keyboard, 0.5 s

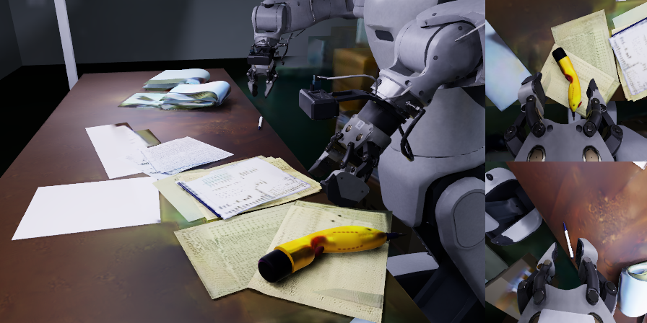R 56 324 1262, -12 92 -37, -95 0 32, 35. L 125 281 548, -58 81 -9, -15 0 99, 79. Camera 433, 0 40 91, 100 0 0

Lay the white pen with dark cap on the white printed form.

R> d1 f1 w31 k1 q2 j1
